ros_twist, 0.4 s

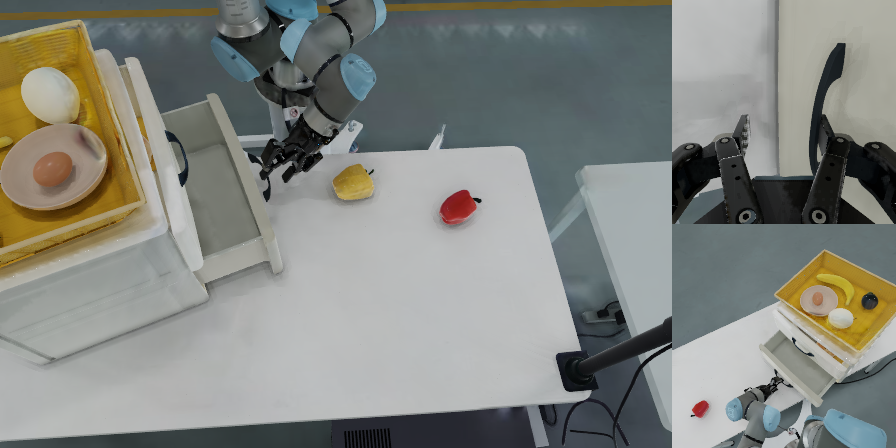R 354 128 74, 49 -43 -76, 57 -50 65, 59. Camera 841 492 973, -43 -19 -88, -42 91 1

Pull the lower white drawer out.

twist: {linear: {x: -0.036, y: 0.032, z: 0.000}, angular: {x: 0.00, y: 0.00, z: 0.00}}
gripper: {position: 0.058}
